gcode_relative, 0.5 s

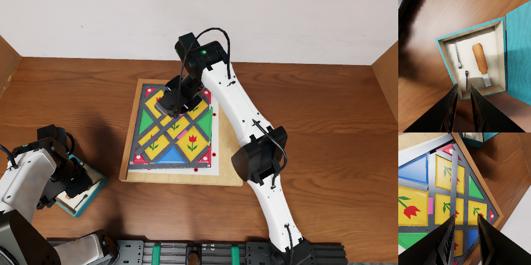R 411 84 171, -9 56 -83, 59 70 41, 37. L 188 352 65, -7 8 -99, 73 68 0, 20. Camera 48 -1 751, 43 -1 -90, 1 -100 2

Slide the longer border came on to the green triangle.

T1 G91 G1 X0.2 Y0.3 Z-0.6 A0.2 B-0.2 C-0.2 S38.0
T2 G91 G1 X0.2 Y0.4 Z-0.2 A-0.1 B0.3 C-0.4 S20.2
